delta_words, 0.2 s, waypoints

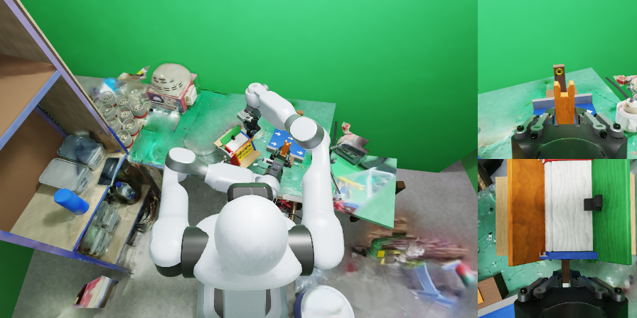R 63 1151 750, -7 99 -7, -72 0 70, 12. L 230 1081 648, 38 37 85, 90 7 -44, 30. Camera 1247, 1 88 48, 100 -1 0

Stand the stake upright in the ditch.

R right 0 close 12 L right 5 down 16 away 10 ccw 2 tipright 2 close 14
